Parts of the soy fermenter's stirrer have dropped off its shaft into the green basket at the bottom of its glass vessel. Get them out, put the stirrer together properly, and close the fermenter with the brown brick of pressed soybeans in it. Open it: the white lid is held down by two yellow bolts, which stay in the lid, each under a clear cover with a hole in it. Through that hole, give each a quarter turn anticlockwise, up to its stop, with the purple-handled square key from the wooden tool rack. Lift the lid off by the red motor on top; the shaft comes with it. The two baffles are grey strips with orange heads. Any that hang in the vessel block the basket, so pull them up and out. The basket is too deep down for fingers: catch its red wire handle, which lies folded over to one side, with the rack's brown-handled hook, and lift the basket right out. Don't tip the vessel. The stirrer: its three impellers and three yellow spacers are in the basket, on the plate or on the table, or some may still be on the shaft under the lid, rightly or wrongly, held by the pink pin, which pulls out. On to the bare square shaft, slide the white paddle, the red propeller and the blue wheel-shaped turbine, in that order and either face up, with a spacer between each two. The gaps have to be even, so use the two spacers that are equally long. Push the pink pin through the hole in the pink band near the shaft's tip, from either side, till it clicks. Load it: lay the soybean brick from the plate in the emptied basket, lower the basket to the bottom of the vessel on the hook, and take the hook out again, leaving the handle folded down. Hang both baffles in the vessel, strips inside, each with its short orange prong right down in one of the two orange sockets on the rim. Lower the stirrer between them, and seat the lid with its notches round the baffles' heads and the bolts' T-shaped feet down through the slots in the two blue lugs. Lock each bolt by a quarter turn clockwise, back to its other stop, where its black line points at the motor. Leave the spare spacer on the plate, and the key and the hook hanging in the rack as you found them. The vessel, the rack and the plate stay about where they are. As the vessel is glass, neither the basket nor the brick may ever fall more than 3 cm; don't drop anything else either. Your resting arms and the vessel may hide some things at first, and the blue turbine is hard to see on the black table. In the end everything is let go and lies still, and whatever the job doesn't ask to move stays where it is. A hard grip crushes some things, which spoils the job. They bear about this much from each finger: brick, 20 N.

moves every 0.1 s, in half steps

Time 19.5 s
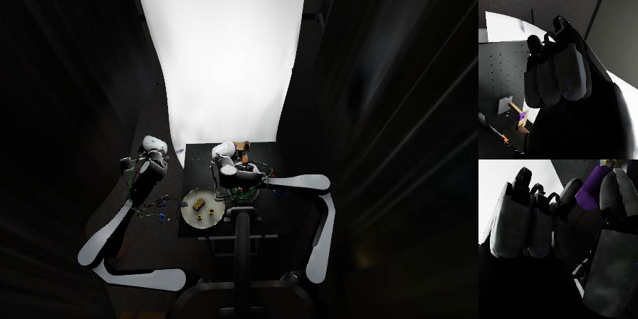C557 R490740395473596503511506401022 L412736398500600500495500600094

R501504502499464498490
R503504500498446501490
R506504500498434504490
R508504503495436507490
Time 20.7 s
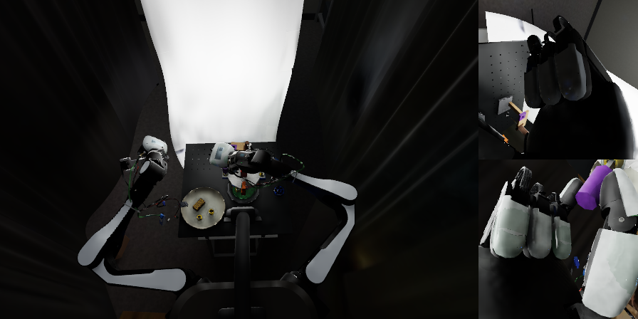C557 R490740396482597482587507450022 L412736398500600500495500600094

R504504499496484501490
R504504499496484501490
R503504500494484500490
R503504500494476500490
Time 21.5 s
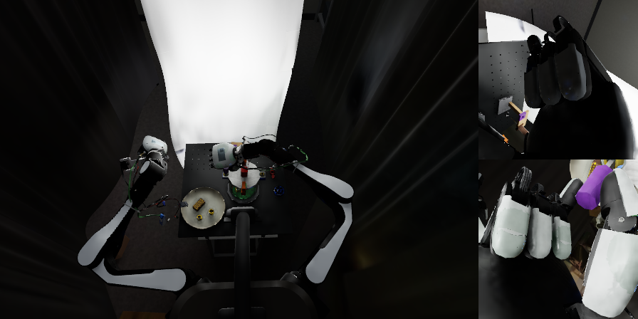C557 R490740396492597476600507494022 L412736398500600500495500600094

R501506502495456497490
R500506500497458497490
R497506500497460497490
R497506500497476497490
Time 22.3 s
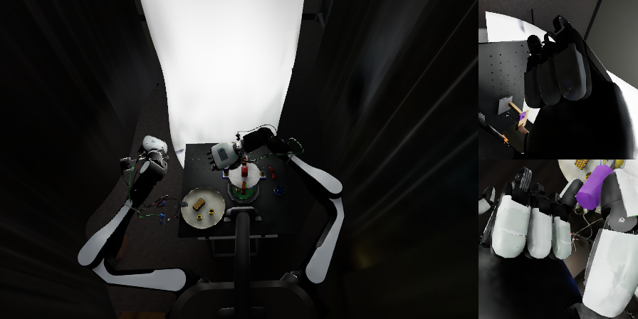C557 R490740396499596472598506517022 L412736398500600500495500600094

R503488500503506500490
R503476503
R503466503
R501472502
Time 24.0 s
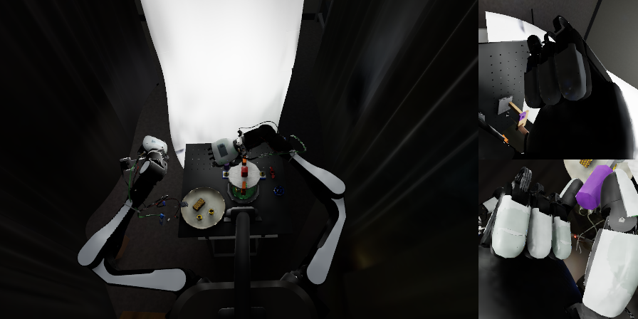C557 R491734397498596472599505510022 L412736398500600500495500600094

R506494532503538500490
R510504545503554500490
R513506555504564502490
R513506558504566502490
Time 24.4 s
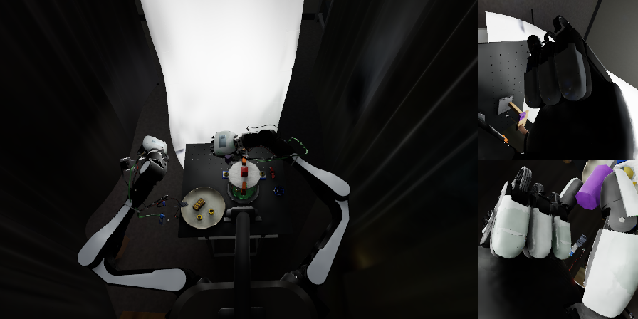C557 R492734406487596474595504469022 L412736398500600500495500600094

R512508556504562502490
R508508552507556499490
R505508549507552499490
R502508546507550496490
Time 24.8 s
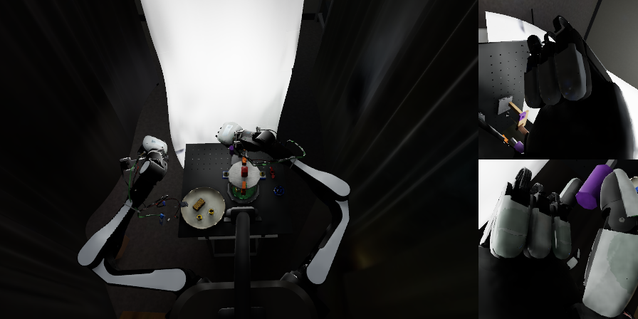C557 R497735417476595482571505430022 L412736398500600500495500600094

R498508544506548495490
R497508545506550495490
R499510548503556495490
R501512550502558493490
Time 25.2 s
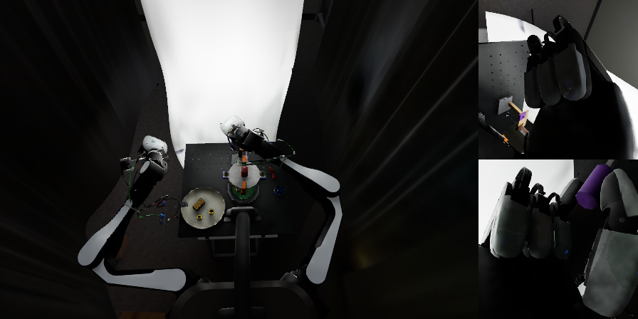C557 R499736427470595495537507407022 L412736398500600500495500600094

R498512549502560493490
R490512538502548493490
R484514527500538494490
R479528513499520498490
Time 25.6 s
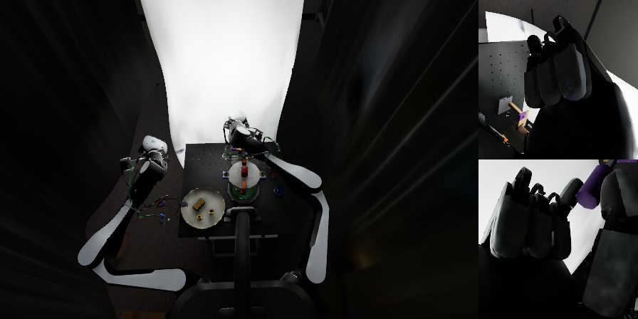C557 R501738436472596506503507400022 L412736398500600500495500600094

R480542501500506497490
R486540496
R493532495
R496516498
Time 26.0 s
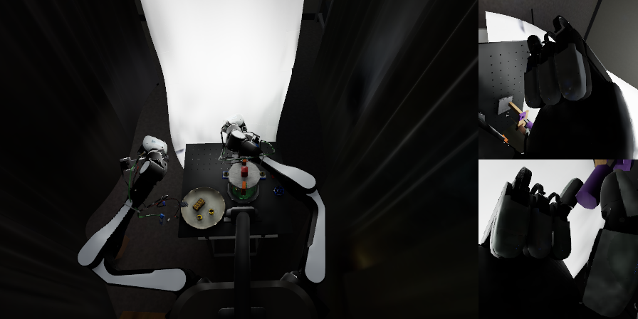C557 R499744436473596506501506400022 L412736398500600500495500600094

R497506500
R497504500
R496502498
R496502498
hold
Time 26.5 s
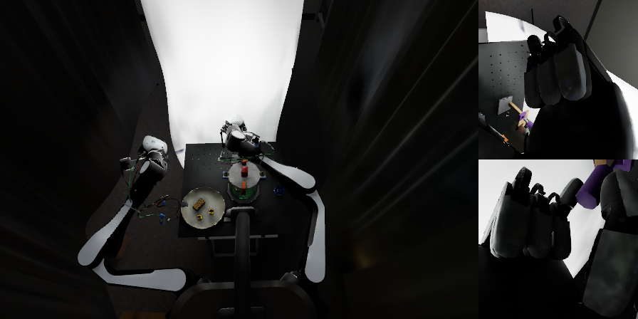C557 R499744436473596506502507400022 L412736398500600500495500600094

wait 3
R499502498
R496502498498502501490
R494502500
R492502499498502501490
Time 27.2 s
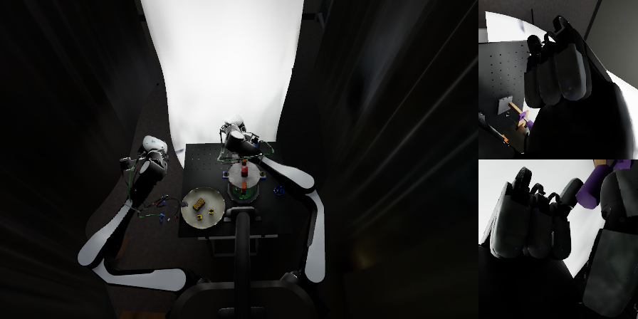C557 R498744436473596506501506400022 L412736398500600500495500600094

R494502500
R496502498
R499500498
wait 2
R502504499
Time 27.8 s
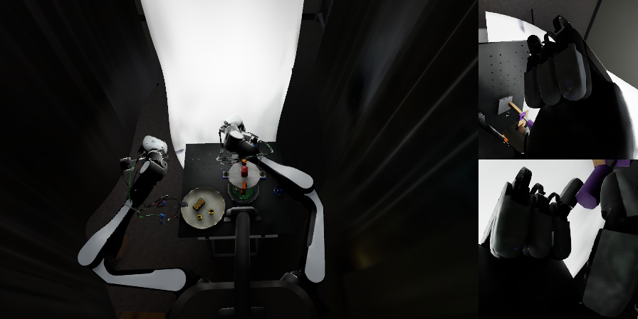C557 R497745436473596506501506400022 L412736398500600500495500600094

R502506499
R503510500
R503512500
R503514500
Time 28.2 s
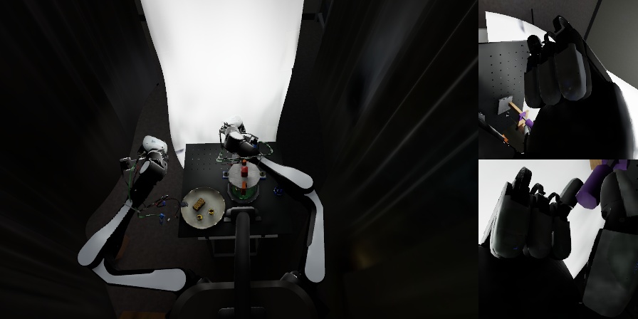C557 R498746435472596505500506400022 L412736398500600500495500600094

R503516500
R501512502
R500506500
hold
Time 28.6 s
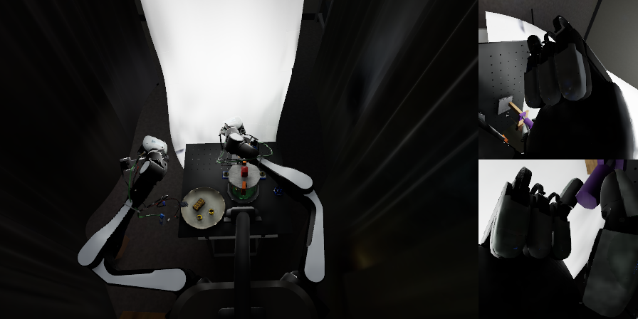C557 R498748435472596505501506400022 L412736398500600500495500600094

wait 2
R501510502
R501522502
R502526499
R502524499
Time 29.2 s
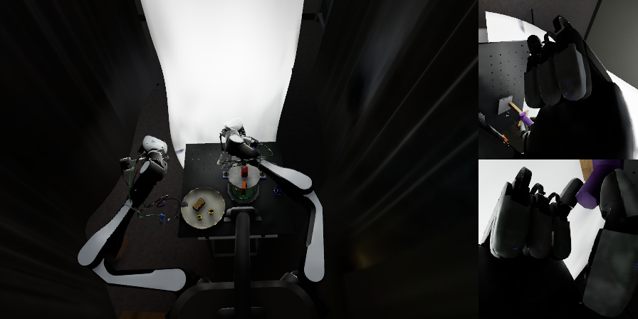C557 R498752435472596505500506400022 L412736398500600500495500600094

R500512500
hold
hold
hold
R500500500500502500529
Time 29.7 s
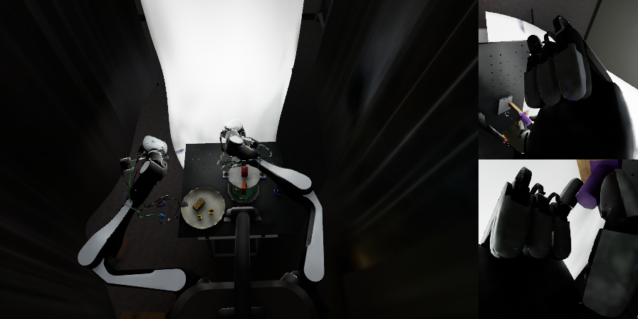C557 R498752436472596506500506400022 L412736398500600500495500600094

R500502500500502500529
R500502500500500500520
R502500499500500500513
R502500499500500500509
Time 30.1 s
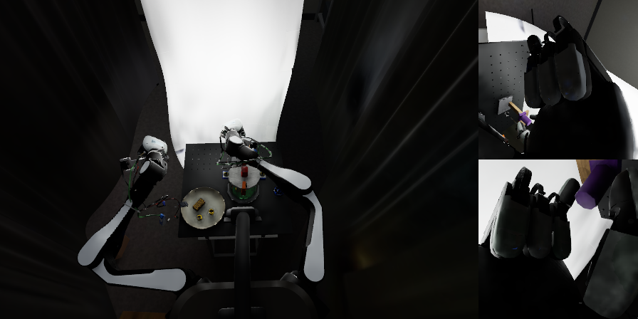C557 R498753436472596506500506400037 L412736398500600500495500600094

R500498500500500500507
R500500500500500500506
R500500500500500500505
R500498500500500500505
R500482500500500500505
R500464500
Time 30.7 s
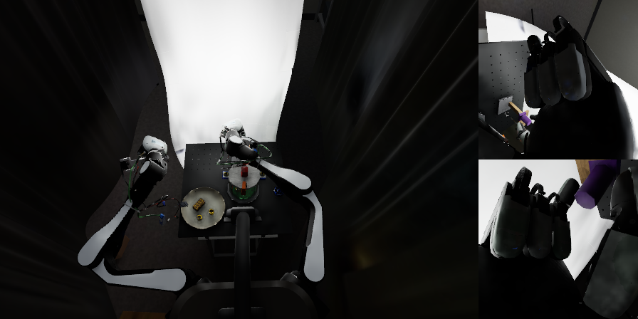C557 R498752435473596505500505400039 L412736398500600500495500600094

R498452501
R497448503
R498466501
R500486500
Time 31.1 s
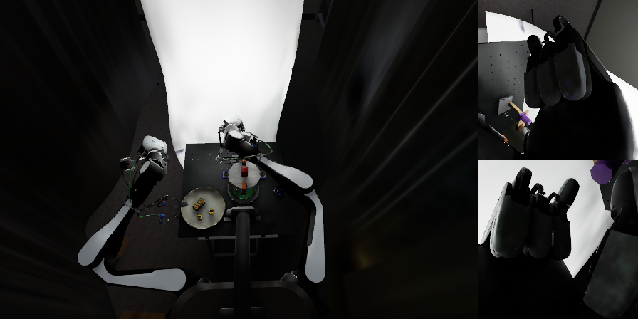C557 R497744435472596506501506400039 L412736398500600500495500600094

R500496500
hold
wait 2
R513494494504488502495
R525488489508476501495
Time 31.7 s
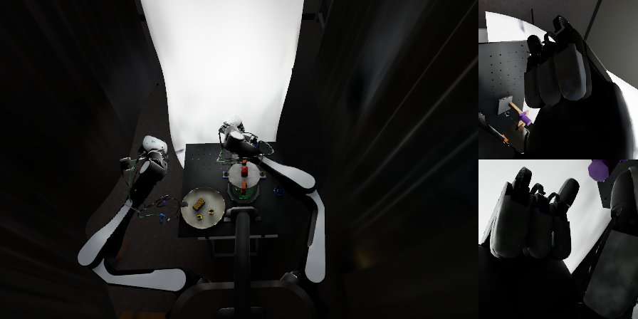C557 R496743434471596505507507400039 L412736398500600500495500600094

R546482486514468501500
R565478486517468501500
R581474483521468500500
R589470481523468502500
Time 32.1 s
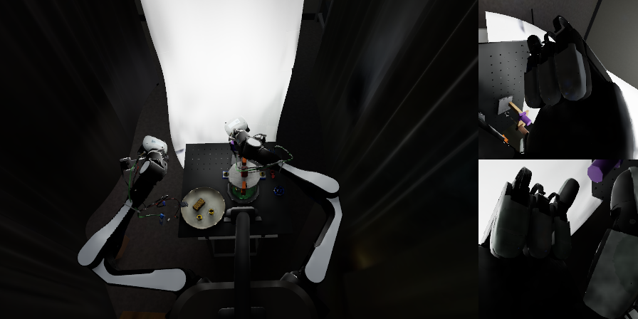C557 R503739430470595510532520407039 L412736398500600500495500600094

R599474480523470499500
R606480482523472499500
R611506491519476491500
R614532497517478486500
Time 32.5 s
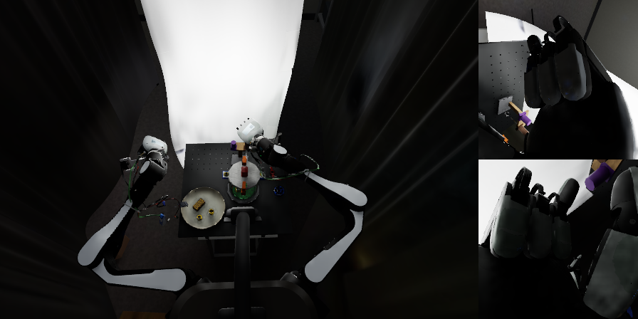C557 R518736427470594517553532421039 L412736398500600500495500600094

R605572512515472474500
R596600525512464465500
R587614530508462464500
R577616531507458462500
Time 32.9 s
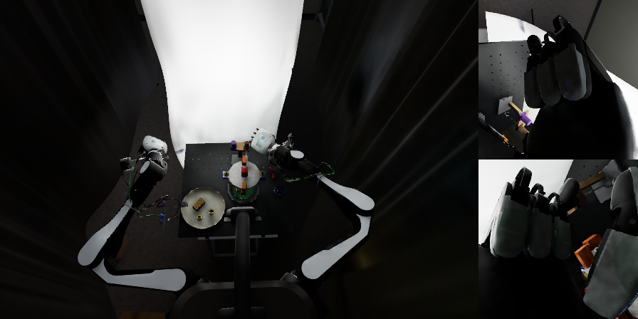C557 R535753431486597522577524441039 L412736398500600500495500600094

R566608530504458465500
R551604525501460470500
R538592523501464473500
R531586518497468476500
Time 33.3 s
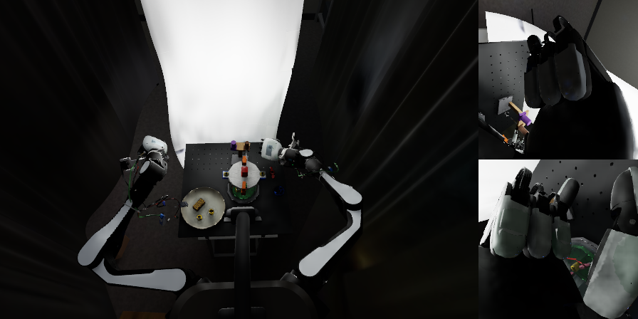C557 R546769436500597523592510461039 L412736398500600500495500600094

R518572503497466481500
R509560489497466484500
R495534457495458491500
R485510434493452498500
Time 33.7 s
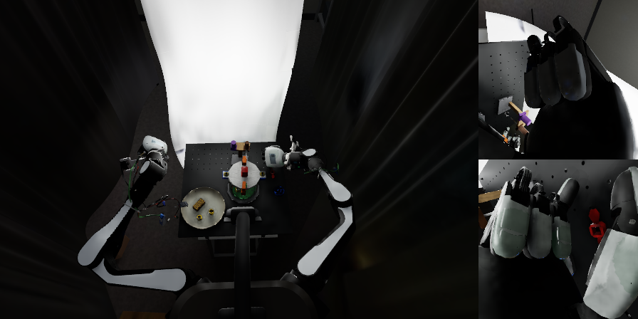C557 R548779433504597523599498489039 L412736398500600500495500600094

R485492425493452501500
R489484430494456502500
R502488459498476501500
R505492488500494500500
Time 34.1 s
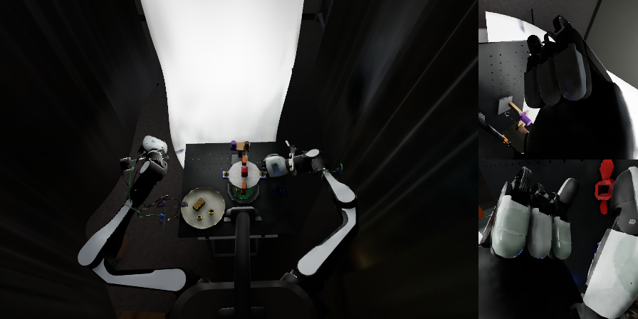C557 R546778421498598520599499514039 L412736398500600500495500600094

R504498499
hold
hold
hold
R495514491498498501488
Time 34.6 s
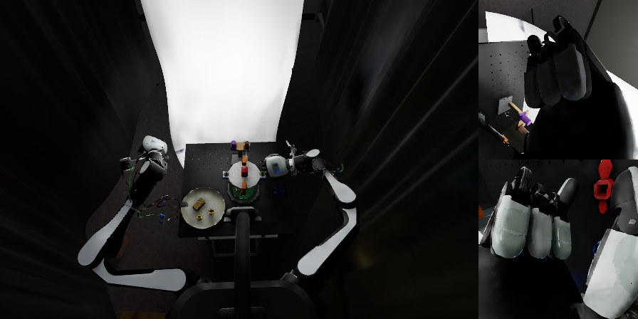C557 R546777422498598521599500513038 L412736398500600500495500600094

R490530482498498501488
R491542481497500500492
R496546483
R498542491
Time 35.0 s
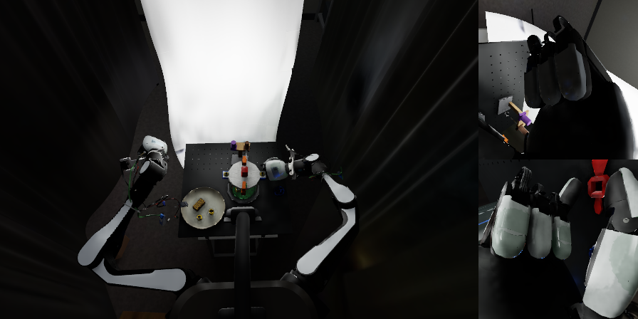C557 R546782420497598521599500513029 L412736398500600500495500600094

R495540494
R496526495
R495514497
R496506498
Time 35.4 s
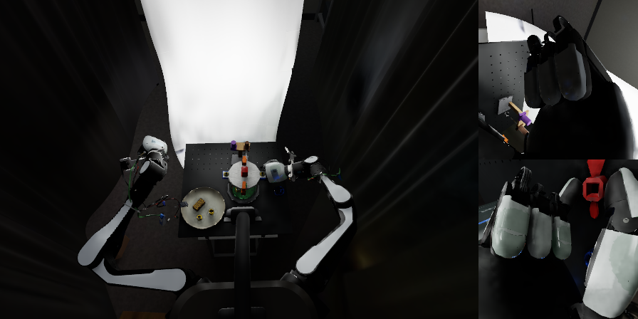C557 R546786419498598520599500513029 L412736398500600500495500600094

R496506498
R495506497
R495506497
R496504498
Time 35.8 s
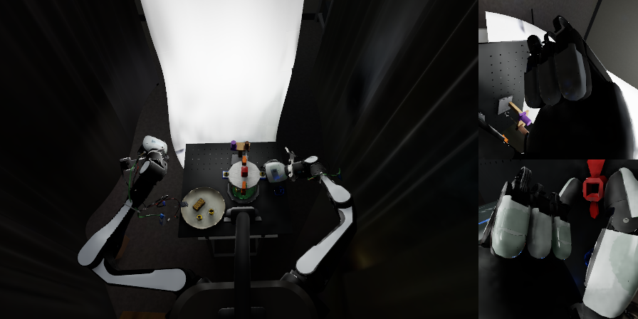C557 R546786419497598520599500513029 L412736398500600500495500600094

R496504498
R496504498
R499504498
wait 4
R499504498500498500474
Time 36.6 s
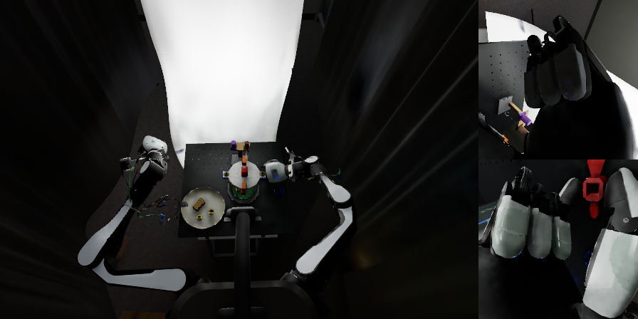C557 R546787419498598520599500513024 L412736398500600500495500600094

R499506498500498500474
R495504497498498501485
R499504496498500501485
R499504496497500500485
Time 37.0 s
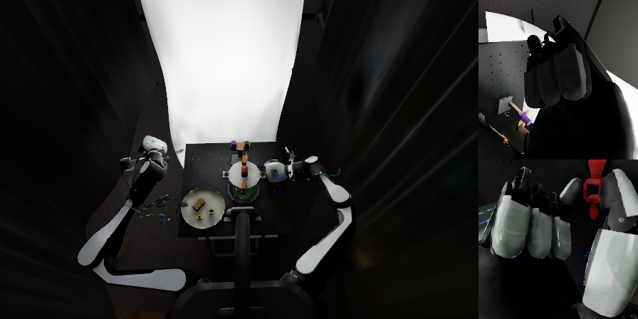C557 R546787420497598521599501513020 L412736398500600500495500600094

R499504496
R499504496
R499502496
R499502496
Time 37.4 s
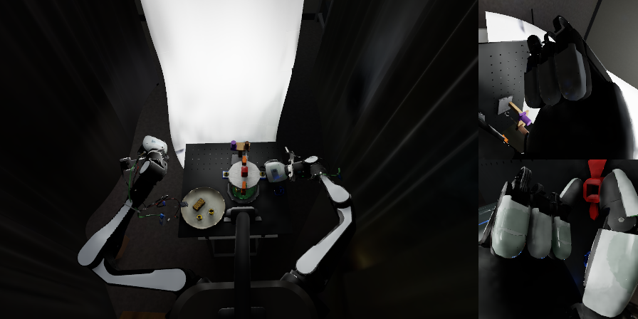C557 R546787420497598520599501513020 L412736398500600500495500600094

R500502497
hold
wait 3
R500476497
R500448497
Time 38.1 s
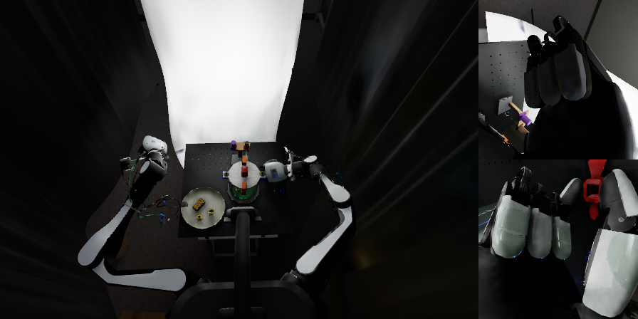C557 R545787418499598518599499514020 L412736398500600500495500600094

R511416488504496502490
R526390491510496505490
R562382470510492505490
R579380445508484509490
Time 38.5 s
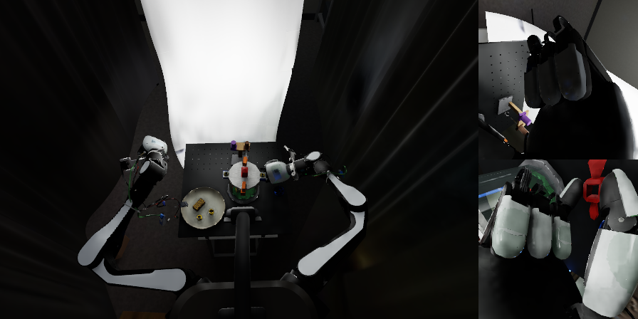C557 R546773409497599517597499525020 L412736398500600500495500600094

R572402422508476506490
R560422411507472505490
R517456398507464505490
R482482394505458506490
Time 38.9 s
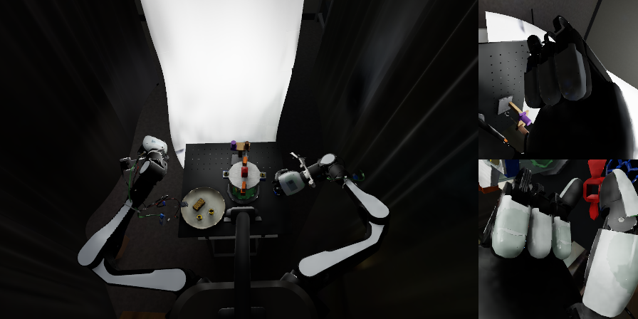C557 R551764390492598517587499548020 L412736398500600500495500600094

R455504390501454504490
R443514391501454504490
R438516395502454506490
R438516398501456504490
